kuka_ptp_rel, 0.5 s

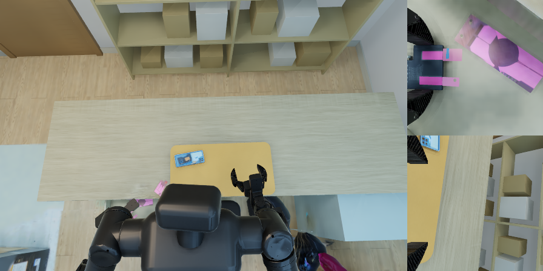R joints 58 -15 -3 -144 -9 23 -2, 277 -230 219, 83 11 -55, 15 -99 3, 105. L joints 36 24 1 -87 -37 26 -40, 55 408 -95, 0 0 -100, -77 -64 0, 65. Camera 46 -44 1406, 31 1 -95, -2 -100 -1

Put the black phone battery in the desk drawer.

L: PTP_REL {A1 -0.05, A2 -0.32, A3 -0.14, A4 -0.16, A5 -0.42, A6 0.66, A7 0.20}
L: GRIP(79.9)
